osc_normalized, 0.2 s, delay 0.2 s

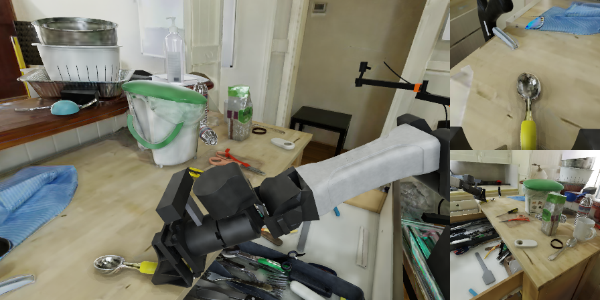R 646 264 20, 86 17 -48, 20 -98 0, 39. Camera 473 536 412, 22 -87 -44, -96 -27 4

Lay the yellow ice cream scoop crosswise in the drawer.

[0.000, 0.000, 0.000, 0.000, 0.000, 0.000, -0.06]
